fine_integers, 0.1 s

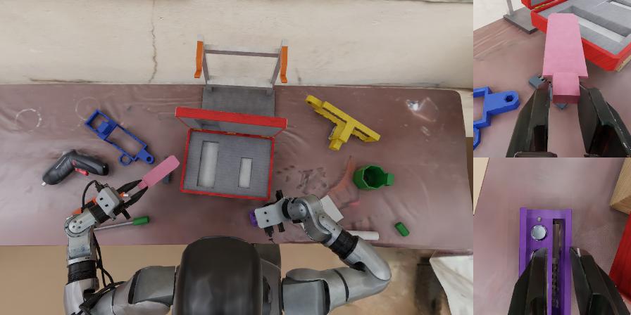R 142 -97 49, -12 50 -86, 96 27 3, 16. L 201 246 111, 62 -70 -35, -75 -66 -1, 20. Camera 158 2 860, 17 -1 -98, 4 -100 2
14165,-9684,4876,-16196,-21491,-4737,1585,20072,24627,11120,20562,-9474,14292,1974

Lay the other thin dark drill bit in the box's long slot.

14207,-9735,4830,-16155,-21518,-4680,1666,20054,24624,11107,20555,-9478,14276,0
